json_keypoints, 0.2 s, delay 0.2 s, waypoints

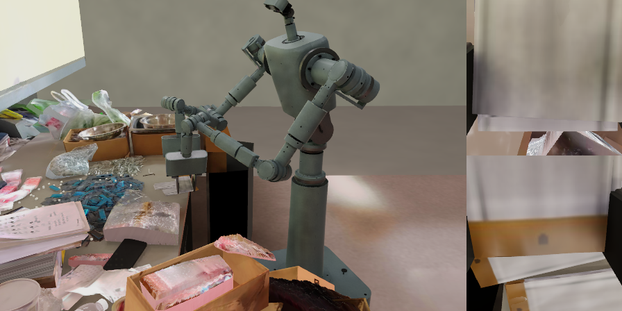R 510 -129 92, -1 0 -100, 99 -14 -1, 57. L 525 -4 85, -3 -33 -94, -100 8 0, 58. Base. Head -6 55. Camera 873 1602 821, -30 -89 -34, -95 32 0
{"right": {"points": [510.3, -128.9, 212.4, 471.5, -123.4, 92.6, 547.8, -134.2, 92.2]}, "left": {"points": [528.4, 36.3, 198.2, 486.3, -0.5, 85.1, 563.6, -7.0, 85.1]}, "base": [0.0, 0.0, 0.000], "head": [-0.104, 0.957]}

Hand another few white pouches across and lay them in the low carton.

{"right": {"points": [510.3, -128.8, 212.4, 466.7, -122.0, 92.5, 553.8, -134.4, 92.4]}, "left": {"points": [527.6, 36.0, 197.9, 492.5, -1.7, 84.8, 557.2, -7.1, 85.2]}, "base": [0.0, 0.0, 0.001]}
